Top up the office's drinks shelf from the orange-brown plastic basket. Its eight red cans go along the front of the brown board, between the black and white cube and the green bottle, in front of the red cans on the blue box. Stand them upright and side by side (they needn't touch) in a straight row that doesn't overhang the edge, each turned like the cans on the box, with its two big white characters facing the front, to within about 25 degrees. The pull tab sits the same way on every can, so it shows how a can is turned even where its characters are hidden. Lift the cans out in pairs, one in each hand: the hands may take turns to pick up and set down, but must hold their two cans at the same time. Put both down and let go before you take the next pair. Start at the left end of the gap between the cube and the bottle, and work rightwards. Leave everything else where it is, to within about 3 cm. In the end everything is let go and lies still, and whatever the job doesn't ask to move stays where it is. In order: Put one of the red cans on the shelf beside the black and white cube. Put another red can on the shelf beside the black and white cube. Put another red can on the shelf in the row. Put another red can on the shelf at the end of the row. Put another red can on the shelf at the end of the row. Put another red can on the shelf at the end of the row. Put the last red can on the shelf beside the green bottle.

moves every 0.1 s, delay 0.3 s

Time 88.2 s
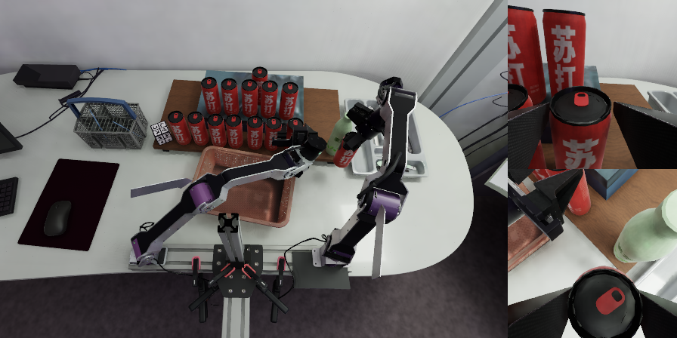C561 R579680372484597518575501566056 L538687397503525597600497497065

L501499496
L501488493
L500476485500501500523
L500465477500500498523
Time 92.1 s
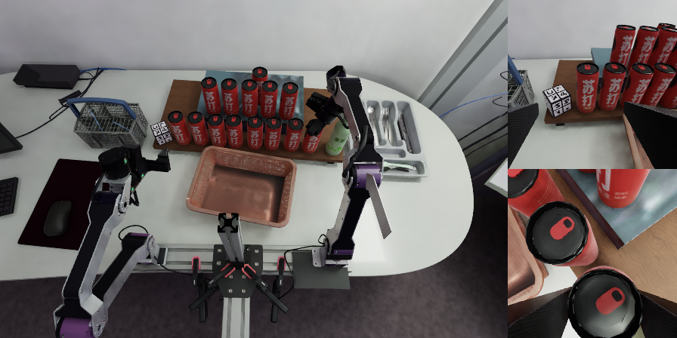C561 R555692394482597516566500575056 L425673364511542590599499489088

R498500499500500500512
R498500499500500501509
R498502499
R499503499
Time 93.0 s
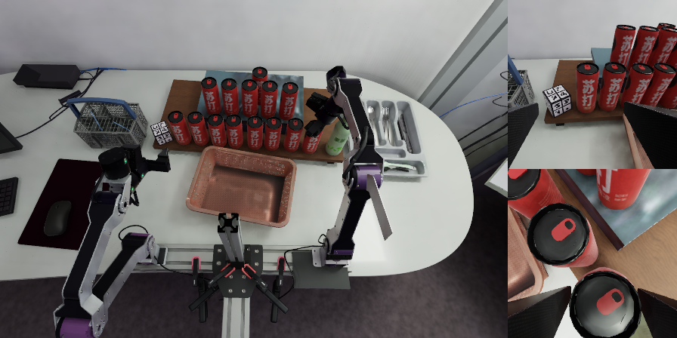C561 R555692394481597517566500575066 L425673364511542590599499489088

R507466483505508504512
R509472475508514506500
R515481461510518508500
R518488455512520509500
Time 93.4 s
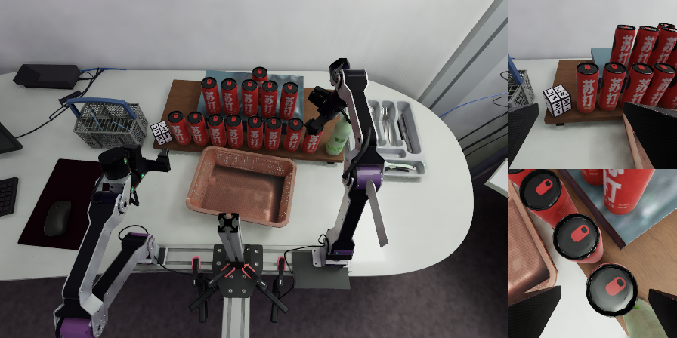C561 R555682392480596517568501573087 L425673364511542590599500489088

R521494450513522508500
R520496450514522507500
R518498454513519505500
R516499459513517504500
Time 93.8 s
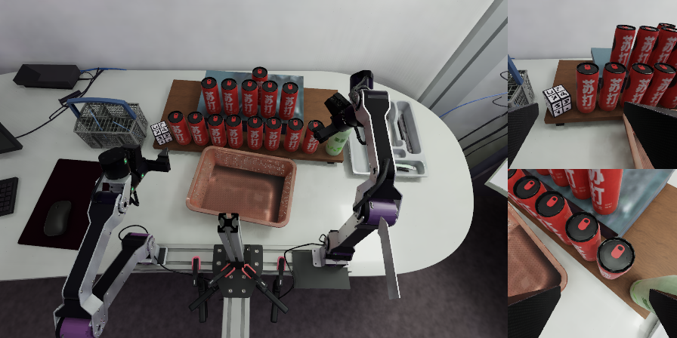C561 R560675379477590537585500553088 L425673364511542590599500489088

R512499469510513503500
R509500476507509501500
R505500488504505501500
R502501495
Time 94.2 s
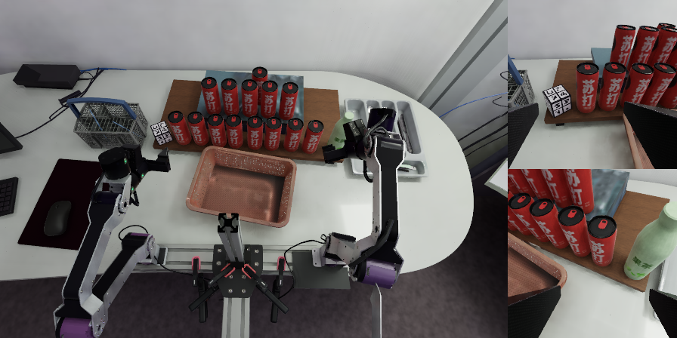C561 R567674363483580557596500529088 L425673364511542590599500489088

hold
hold
hold
hold
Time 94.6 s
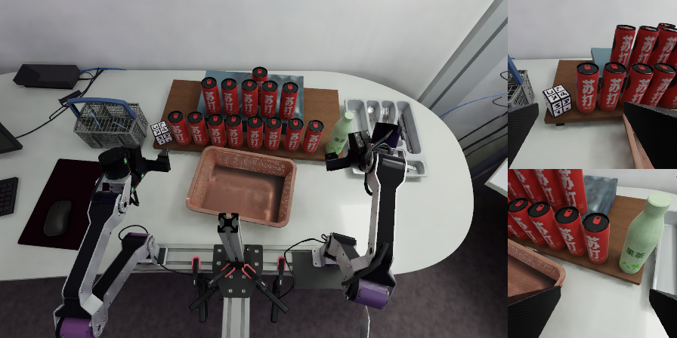C561 R568673358485577562597500524088 L425673364511542590599500489088

hold
hold
hold
hold
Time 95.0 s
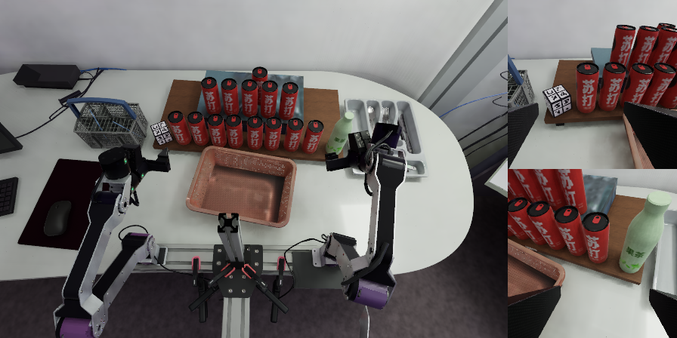C561 R568674358485577562597500523088 L425673364511542590599500489088

hold
hold
hold
hold
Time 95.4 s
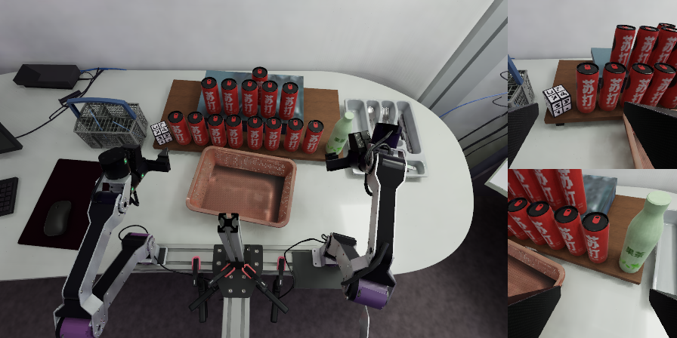C561 R568674358485577562597500523088 L425673364511542590599500489088

hold
hold
hold
hold
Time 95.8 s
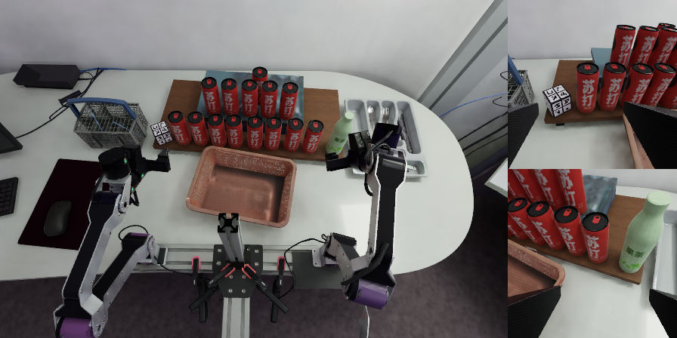C561 R568674358485577562597500523088 L425673364511542590599500489088

done
